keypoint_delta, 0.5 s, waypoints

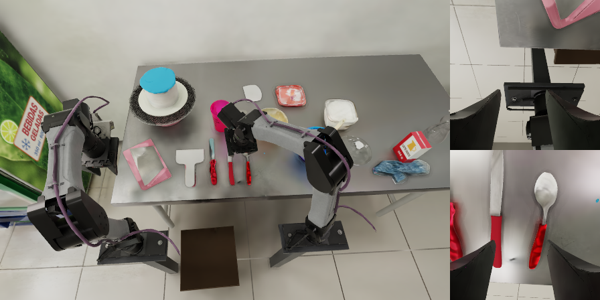R 59 809 476, -4 93 36, 99 -2 16, 57. L -380 710 349, -1 99 13, 100 0 7, 50. Camera 890, 0 86 52, 100 0 0

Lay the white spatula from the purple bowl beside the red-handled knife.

R630435582547523461513477538 L500500500496500500504500500
